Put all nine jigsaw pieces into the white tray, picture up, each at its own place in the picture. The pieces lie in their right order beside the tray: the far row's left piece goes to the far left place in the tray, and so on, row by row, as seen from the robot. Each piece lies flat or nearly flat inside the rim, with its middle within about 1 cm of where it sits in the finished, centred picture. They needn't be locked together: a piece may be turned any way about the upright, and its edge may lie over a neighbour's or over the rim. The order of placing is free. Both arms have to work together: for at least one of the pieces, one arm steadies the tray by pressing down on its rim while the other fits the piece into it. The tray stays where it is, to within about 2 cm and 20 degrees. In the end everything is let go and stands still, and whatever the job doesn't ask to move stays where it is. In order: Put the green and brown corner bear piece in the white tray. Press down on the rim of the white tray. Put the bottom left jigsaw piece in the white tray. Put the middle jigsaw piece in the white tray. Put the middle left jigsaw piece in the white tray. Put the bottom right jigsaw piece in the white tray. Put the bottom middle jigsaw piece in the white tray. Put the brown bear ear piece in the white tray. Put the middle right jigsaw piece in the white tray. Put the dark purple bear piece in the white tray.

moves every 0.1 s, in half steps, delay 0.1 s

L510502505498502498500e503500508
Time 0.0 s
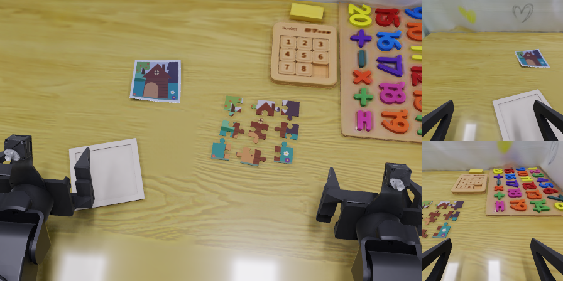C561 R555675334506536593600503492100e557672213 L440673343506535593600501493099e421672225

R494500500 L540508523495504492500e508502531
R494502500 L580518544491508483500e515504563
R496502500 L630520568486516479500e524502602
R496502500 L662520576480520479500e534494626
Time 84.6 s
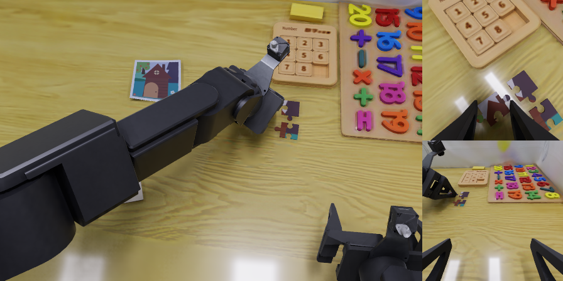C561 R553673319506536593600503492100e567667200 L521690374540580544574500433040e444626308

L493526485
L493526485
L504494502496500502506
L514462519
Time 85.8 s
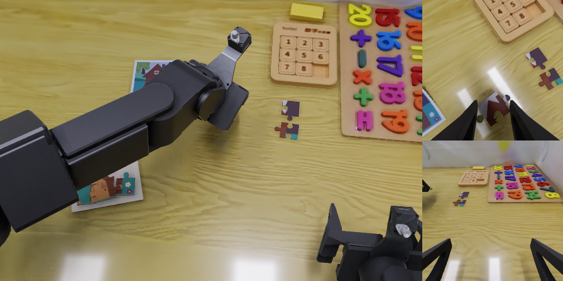C561 R553673319506536593600503492100e567667200 L505680369535582545579500439040e422626306

L428488478502492498500
L422494478502492498500
L432488475502492498500
L436484475502492498500
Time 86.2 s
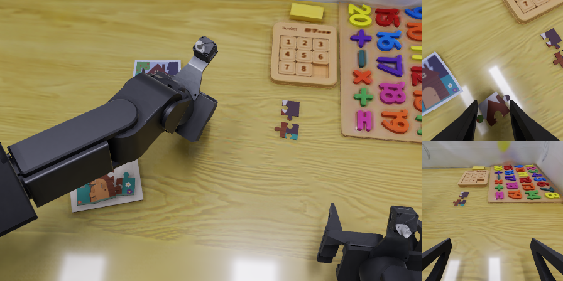C561 R553673319506536593600503492100e567667200 L490681364531583547583500444040e411628302

L436484475504494498500
L430486477504492498500
L428488478502492498500
L430488477502492498500
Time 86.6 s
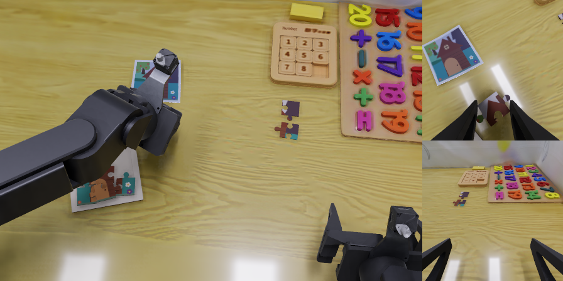C561 R553673319506536593600503492100e567667200 L477681358529582549586501448040e399628295

L432488477502492498500
L432488475502492498500
L438498479502490498500
L449506484502490496500
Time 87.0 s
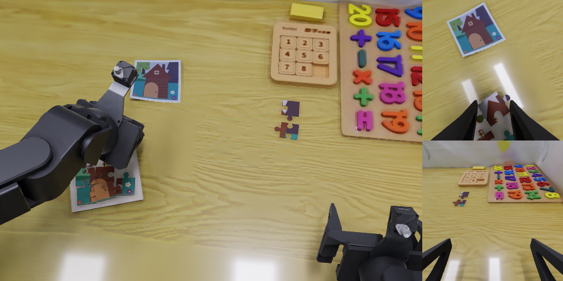C561 R553673319506536593600503492100e567667200 L463681353526582551588501453040e389628289

L465510487500492496500
L471510490500492498500
L476506498502492498500
L480506498502492498500
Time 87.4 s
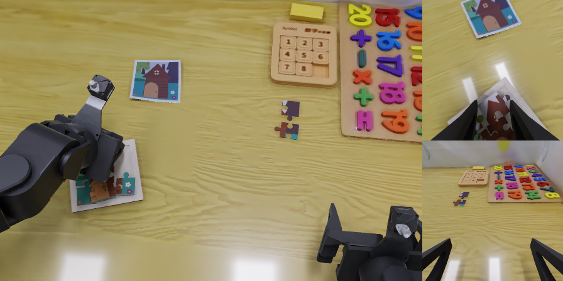C561 R553673319506536593600503492100e567667200 L458684350524582552590501457040e385628284

L484502501502494498500
L488500503
L490500505
L488506505
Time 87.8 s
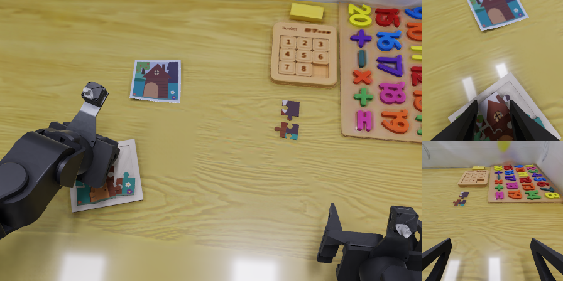C561 R553673319506536593600503492100e567667200 L456686349524581553591500459040e384629283

L488506503
L487506507
L489506509
L489504509
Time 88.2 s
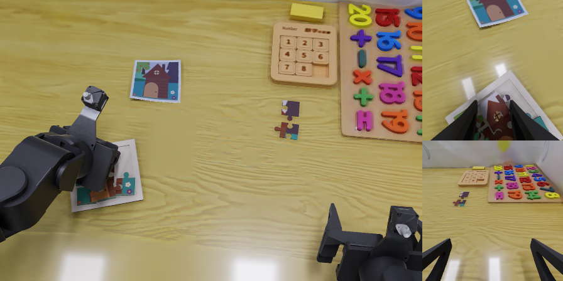C561 R553673319506536593600503492100e567667200 L456688349524581553591500458040e384630282

L492500507
L494498506
L494496506
L496498504
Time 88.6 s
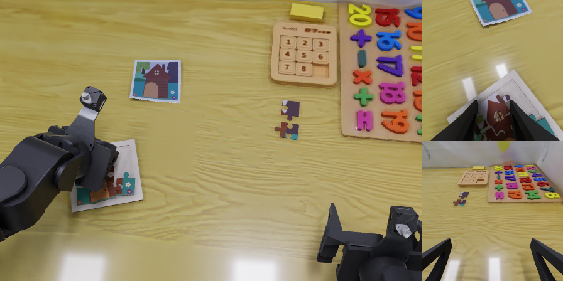C561 R553673319506536593600503492100e567667200 L455688350524581553591500459040e384630282

hold
hold
hold
hold
L500500500500498500514
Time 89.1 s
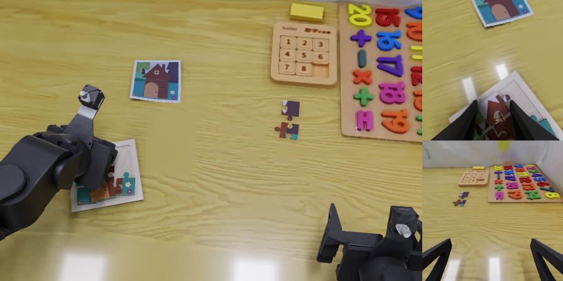C561 R553673319506536593600503492100e567667200 L455688350524581553591500459040e384630282

L500500500500500500510
L502498500500500500506
hold
L502482506
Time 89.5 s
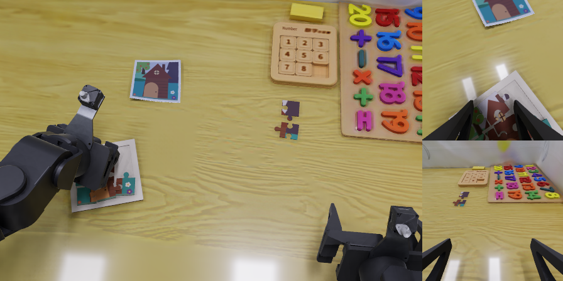C561 R553673319506536593600503492100e567667200 L455688350523581553592500460050e384630282

L505468510
L531464516502500500508
L558460520504500498508
L586462521506502498505
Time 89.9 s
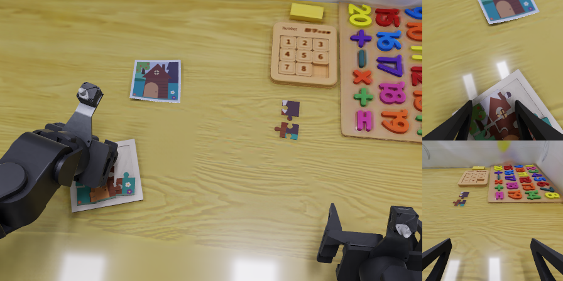C561 R553673319506536593600503492100e567667200 L457686351521583552593499463056e387631284

L592468517506502500500
L587476513
L559482511
L555486516
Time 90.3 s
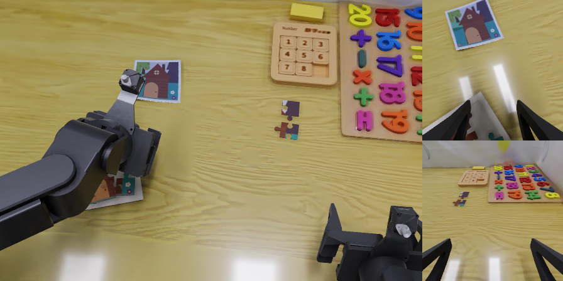C561 R553673319506536593600503492100e567667200 L474682352524582552592498462057e397633291

L560492517
L582492518502500502500
L565488513
L557488516
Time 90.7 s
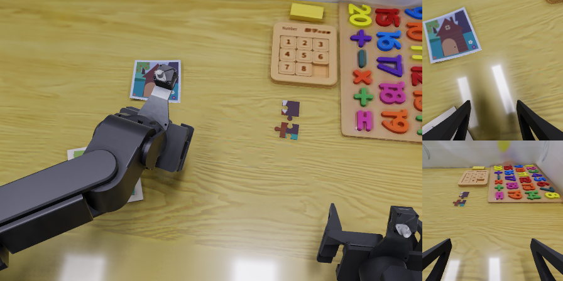C561 R553673319506536593600503492100e567667200 L486682353524582552593497462057e408635295

L552492520504498504500
L576490520
L565488511
L555490514
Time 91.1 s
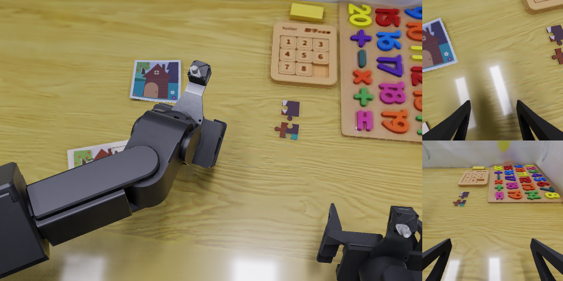C561 R553673319506536593600503492100e567667200 L498682355524582552593497463057e419636299

L552492520504498506500
L576490522504498504500
L565484515
L555488514
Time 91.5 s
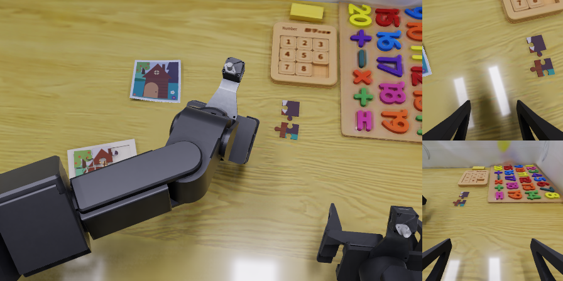C561 R553673319506536593600503492100e567667200 L510682356523583552593497464057e431636302

L550494522504498506500
L570490523506498504500
L565482513506502502500
L545494513
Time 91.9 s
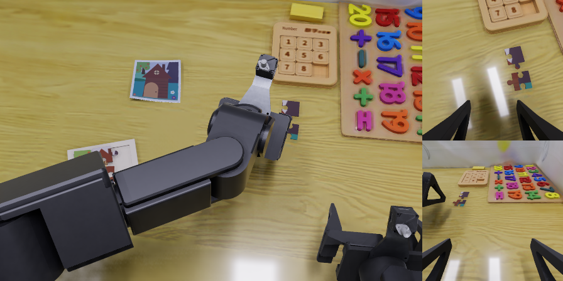C561 R553673319506536593600503492100e567667200 L521682357522582552594497465057e442635303

L528506520504498506500
L529508518504498504500
L533496511
L523498510
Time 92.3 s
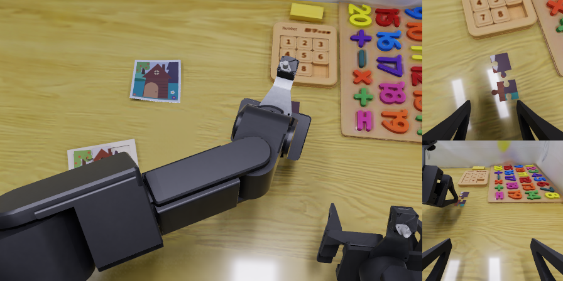C561 R553673319506536593600503492100e567667200 L526685359521582553594498466057e449635302

L515502513
L515504509
L516500505
L514498503
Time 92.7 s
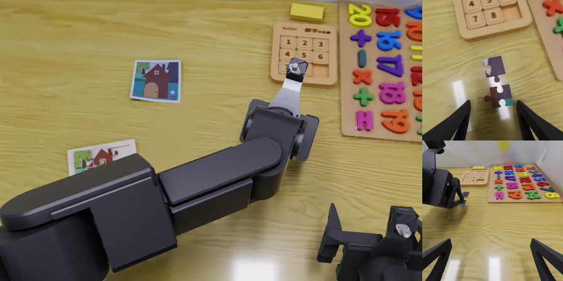C561 R553673319506536593600503492100e567667200 L528687360520582554594500466057e453635302

L512502505
L510506505
L508504503
L504498504
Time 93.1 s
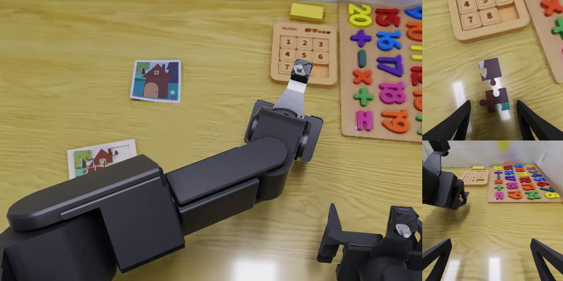C561 R553673319506536593600503492100e567667200 L529688361520581555594500466057e455635302

L504494502
L506494502e504490506
L506494502
L502490504
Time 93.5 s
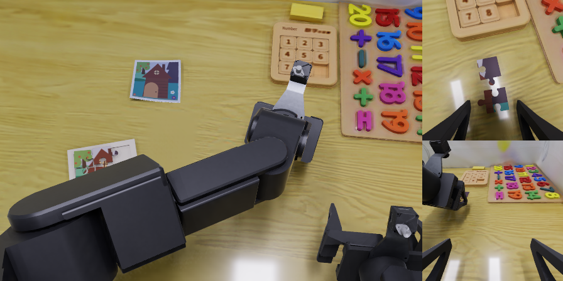C561 R553673319506536593600503492100e567667200 L530689360521582553594498466057e455635302

L502492504
L504492504
L504492504
L502494504
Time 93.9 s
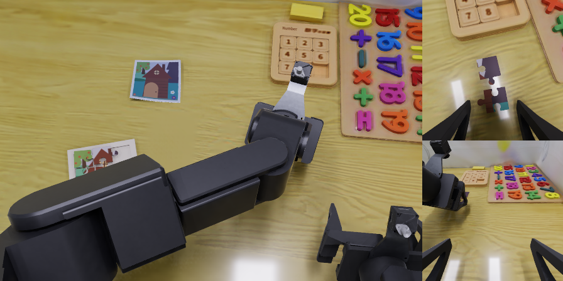C561 R553673319506536593600503492100e567667200 L530688361520582554594499466057e455634302

L502496500
hold
hold
L500506502
L500510504500498500500
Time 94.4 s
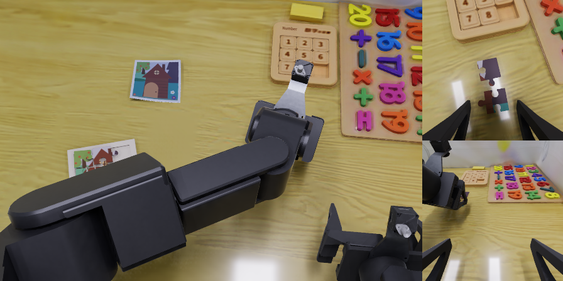C561 R553673319506536593600503492100e567667200 L530688361520581555594500466057e456634302

L498514502
L498518500
L494520498
L493524492
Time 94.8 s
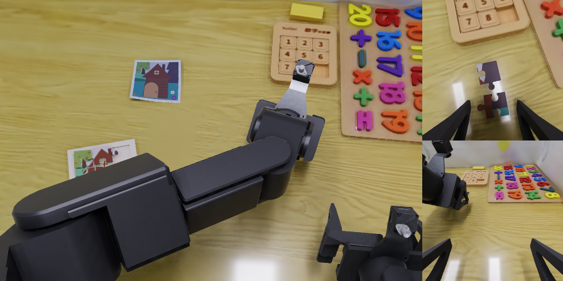C561 R553673319506536593600503492100e567667200 L530689362520580556594501466057e456634302

L491524491
L491528489
L487532485
L483536483494498500500
